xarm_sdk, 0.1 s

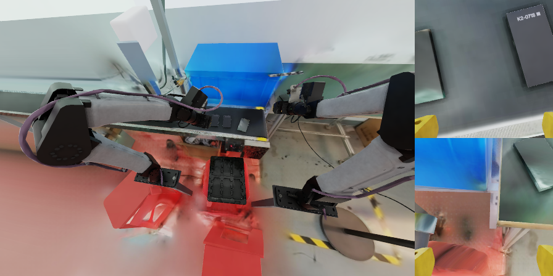R 445 -281 53, 75 8 -66, 11 -99 -1, 71. L 292 152 73, 54 -8 -84, -18 -98 -2, 72. Camera -81 11 546, 49 16 -86, 17 -98 -8
right.set_servo_cartesian([445.1, -281.0, 53.4, -179.6, -48.6, 5.8])
right.set_gripper_position(640)
left.set_servo_cartesian([292.1, 151.5, 73.4, -178.6, -32.9, -11.3])
left.set_gripper_position(645)

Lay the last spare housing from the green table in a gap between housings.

right.set_servo_cartesian([464.4, -287.4, 62.6, -178.8, -50.7, 12.6])
right.set_gripper_position(648)
left.set_servo_cartesian([291.6, 125.3, 85.4, -178.5, -34.3, -8.9])
left.set_gripper_position(653)
